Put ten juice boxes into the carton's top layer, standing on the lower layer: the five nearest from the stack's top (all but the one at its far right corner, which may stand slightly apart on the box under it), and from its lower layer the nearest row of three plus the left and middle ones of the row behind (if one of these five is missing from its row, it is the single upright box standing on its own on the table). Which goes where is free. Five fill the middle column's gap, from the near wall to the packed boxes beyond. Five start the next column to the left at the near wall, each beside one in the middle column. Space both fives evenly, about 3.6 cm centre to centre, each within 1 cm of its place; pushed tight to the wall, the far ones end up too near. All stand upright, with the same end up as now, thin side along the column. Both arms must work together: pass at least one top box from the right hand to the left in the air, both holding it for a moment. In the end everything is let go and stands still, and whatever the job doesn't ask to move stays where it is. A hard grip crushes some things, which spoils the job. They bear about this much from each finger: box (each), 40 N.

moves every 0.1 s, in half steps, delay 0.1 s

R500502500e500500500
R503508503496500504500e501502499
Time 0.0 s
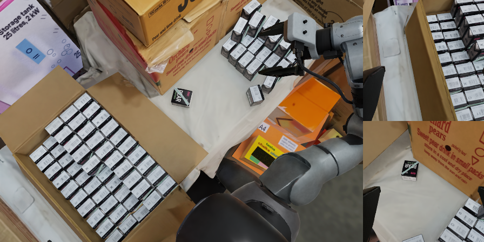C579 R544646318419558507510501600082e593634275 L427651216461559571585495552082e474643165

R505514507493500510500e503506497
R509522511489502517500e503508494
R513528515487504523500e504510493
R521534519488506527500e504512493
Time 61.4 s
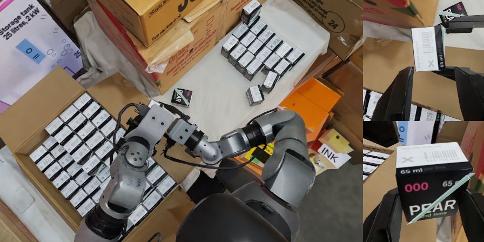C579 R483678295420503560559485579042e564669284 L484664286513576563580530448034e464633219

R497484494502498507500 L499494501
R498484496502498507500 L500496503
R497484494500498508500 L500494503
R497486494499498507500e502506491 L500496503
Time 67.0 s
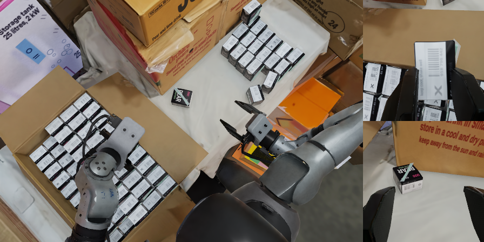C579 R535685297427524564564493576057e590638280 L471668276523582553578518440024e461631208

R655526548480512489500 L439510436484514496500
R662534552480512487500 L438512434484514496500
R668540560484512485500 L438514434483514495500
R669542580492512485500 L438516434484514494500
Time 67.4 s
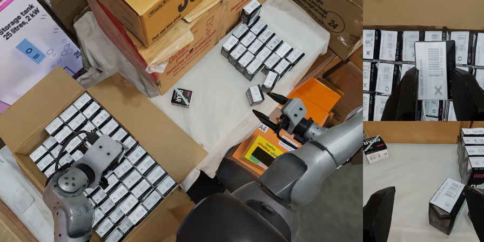C579 R558690304429534562567502575057e592637277 L461669265530585544572510432024e460630201

R669548594494510483500 L437516433484512494500
R649540592495512487500 L445514441487510496500
R619518586500512492500 L457510452489508498500
R570502551502506491500 L473508470493504499500
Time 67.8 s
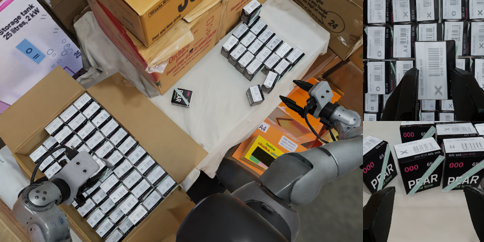C579 R579699318432538562569503573057e595645269 L452671256536587534567502426024e460632199

R553498519500506489500 L487506485
R535494503500504489500 L495504493
R528496502500506492500 L497504494
R527496500501506493500 L497504494
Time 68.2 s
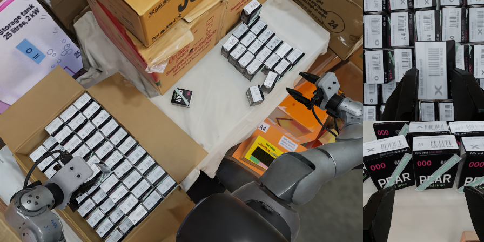C579 R583700322432539563569503572057e593651269 L450671253536587533566501425024e460632199

R526496502501504493500 L497504494
R520496502501504493500 L498502496
R511498500
R504500498
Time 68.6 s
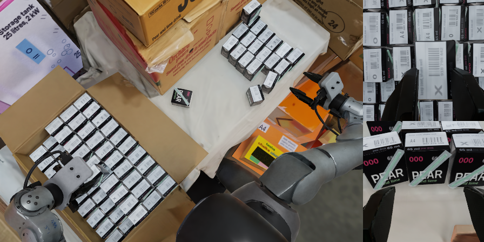C579 R586699322435541564570501571057e594650269 L450672253537587532566500425024e460632199

hold
hold
hold
hold
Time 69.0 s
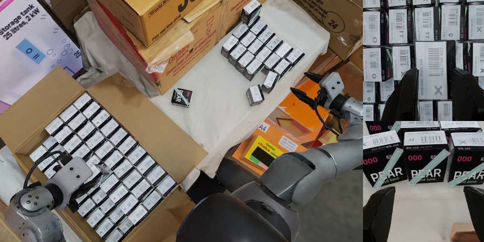C579 R586699322435541564570500571057e593651269 L450672253537587532566500425024e460632199

R495506506501500501493 L500512500
R489514512503500503493 L497524500
R484522515504498504495 L500542500
R482528513504498504500 L500552503
R484526515 L506554505
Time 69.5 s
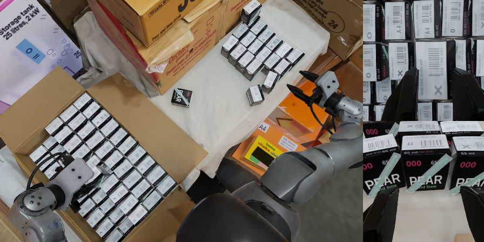C579 R583701325434536566571500571050e591655270 L449677252537587532567499426024e459634199

R486522515501498501500 L507550510499502499500
R489516512 L506542508
R495512509 L505534507
R499504507e496506502 L502526504
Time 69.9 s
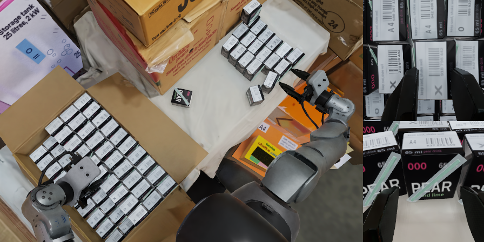C579 R580705328433534566570500572050e585663272 L450685253538587530566497425024e459638200

R492504506 L503522503
R489504506 L503518503
R488504508 L501514501
R489504509 L503508503e500494506
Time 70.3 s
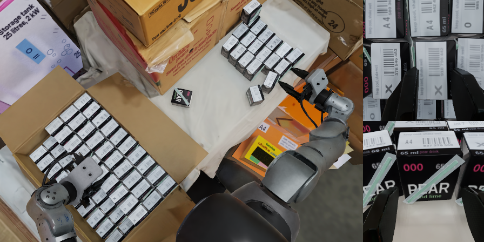C579 R579705328433534566570500571050e584663272 L450689253537588531567498425024e459640200

R489504509 L501504501e500492506
R492504506 L504502501
R492504503 L504502501
R490502505
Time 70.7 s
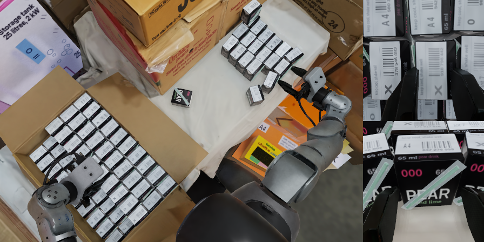C579 R579706330433535566570500571050e583664273 L450690253537588530566498425024e459639201

R492502503
R492500503
R493500502
R494500500
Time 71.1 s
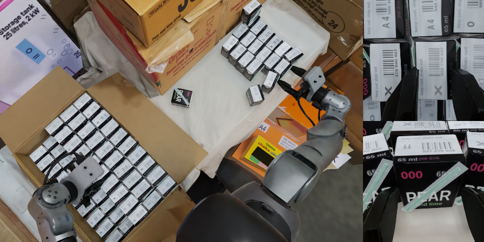C579 R578706330433535566570500571050e583664273 L450690253537588531566498425024e459639201

R496500502
hold
hold
hold
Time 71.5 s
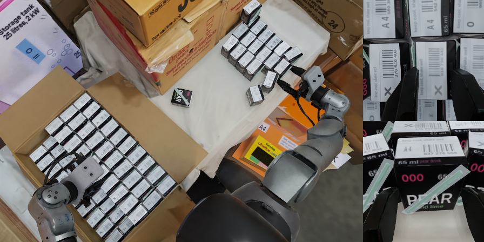C579 R577706330433535566570500572050e583664273 L450690253537588531566498425024e459639201

hold
R500500500500500500486 L499500501500500500514
R500500500500500500486 L499500501500500500510
R500500500500500500492 L500500500500500500505
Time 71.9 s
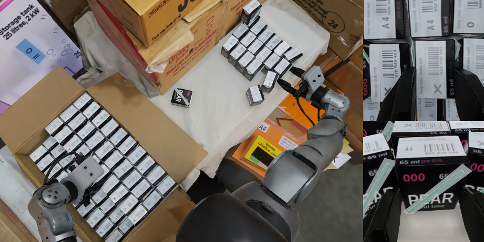C579 R577706330433535565570500572042e583663273 L450690253537588531566498425031e459639201

R500500500500500500495
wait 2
R505478494500500500506 L500488500
R512456490 L499476499
R498428476502498504500 L501454501
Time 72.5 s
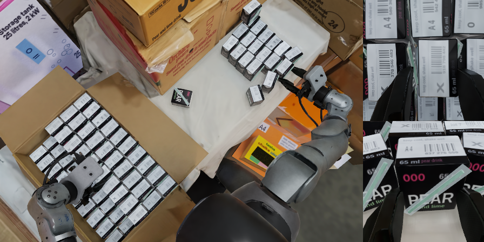C579 R580704330434537565570499572040e586659273 L450689253537588531566498425034e459638201

R478410474505500510500 L506438505
R454416474510500512500 L512440511503498500500
R430436476512498517500e519434479 L516452515504496501500
R393456466513496515500e508456488 L523464522507494501500
